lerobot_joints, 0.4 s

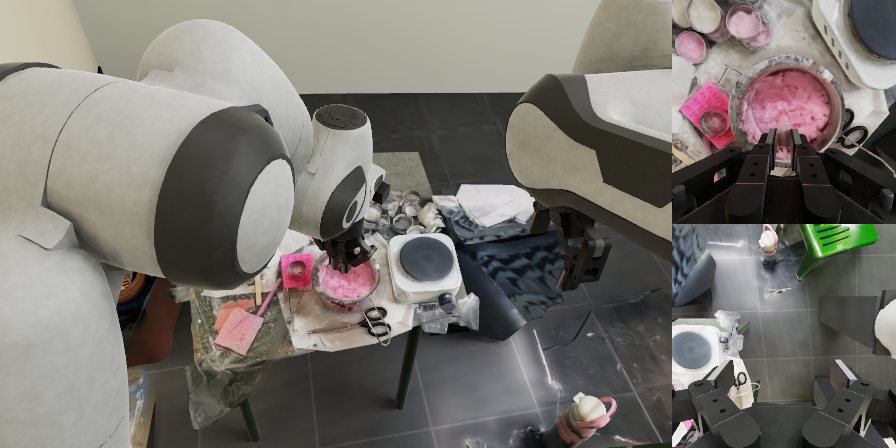R joints 1 -40 0 -154 -1 112 44, 323 -246 344, -4 -2 -100, -100 -3 4, 85. L joints -25 25 -1 -125 2 150 -36, 510 1 104, 2 0 -100, -60 -80 -1, 13. Camera -61 41 870, 65 -4 -76, -7 -100 -1
{"right_j1.pos": 0.8, "right_j2.pos": -39.6, "right_j3.pos": 0.5, "right_j4.pos": -154.2, "right_j5.pos": -0.7, "right_j6.pos": 112.2, "right_j7.pos": 44.4, "right_grip.pos": 100, "left_j1.pos": -24.9, "left_j2.pos": 24.5, "left_j3.pos": -0.9, "left_j4.pos": -124.5, "left_j5.pos": 1.8, "left_j6.pos": 150.1, "left_j7.pos": -35.9, "left_grip.pos": 15}

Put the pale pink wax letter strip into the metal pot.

{"right_j1.pos": 0.8, "right_j2.pos": -39.6, "right_j3.pos": 0.5, "right_j4.pos": -154.2, "right_j5.pos": -0.7, "right_j6.pos": 112.2, "right_j7.pos": 44.4, "right_grip.pos": 100, "left_j1.pos": -24.9, "left_j2.pos": 28.3, "left_j3.pos": -1.2, "left_j4.pos": -120.7, "left_j5.pos": 1.2, "left_j6.pos": 148.8, "left_j7.pos": -36.1, "left_grip.pos": 0}
